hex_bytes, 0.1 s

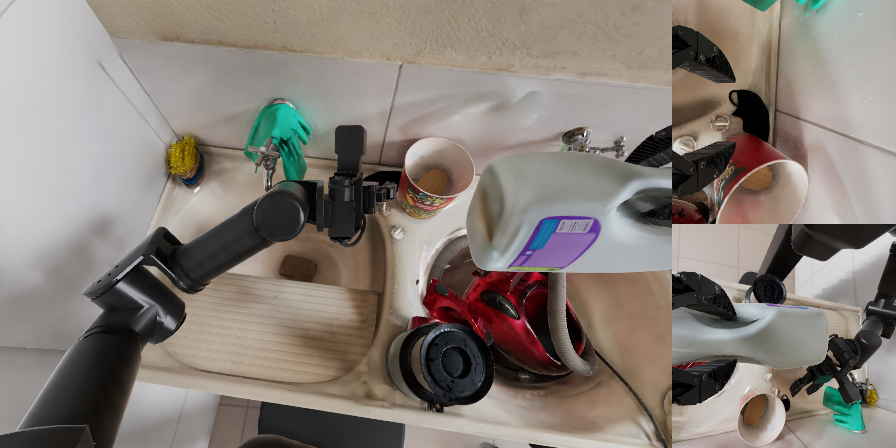R 340 299 174, -49 87 -7, 7 12 99, 55. L 76 613 372, 29 73 62, 96 -22 -18, 75. Camera 757, 0 91 41, 100 0 0

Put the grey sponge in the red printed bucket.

800800800800800800DB972F7418B48887ED6E948E
